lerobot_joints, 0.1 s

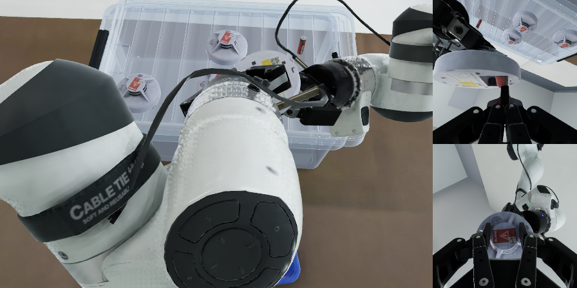R joints 34 5 -19 -125 100 57 66, 341 -27 449, -54 71 45, -75 -65 12, 45. L joints -15 -39 -40 -119 21 123 95, 338 16 496, 81 1 -58, -25 91 -33, 0. Camera 1 13 910, 50 4 -87, 7 -100 -1
{"right_j1.pos": 34.2, "right_j2.pos": 4.7, "right_j3.pos": -19.2, "right_j4.pos": -124.7, "right_j5.pos": 100.0, "right_j6.pos": 56.7, "right_j7.pos": 65.7, "right_grip.pos": 51, "left_j1.pos": -15.5, "left_j2.pos": -39.0, "left_j3.pos": -39.8, "left_j4.pos": -119.4, "left_j5.pos": 21.2, "left_j6.pos": 122.8, "left_j7.pos": 95.4, "left_grip.pos": 0}

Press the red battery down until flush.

{"right_j1.pos": 34.3, "right_j2.pos": 4.3, "right_j3.pos": -19.0, "right_j4.pos": -124.5, "right_j5.pos": 100.1, "right_j6.pos": 56.6, "right_j7.pos": 65.7, "right_grip.pos": 6, "left_j1.pos": -15.5, "left_j2.pos": -37.7, "left_j3.pos": -40.0, "left_j4.pos": -118.7, "left_j5.pos": 21.0, "left_j6.pos": 122.7, "left_j7.pos": 95.4, "left_grip.pos": 0}
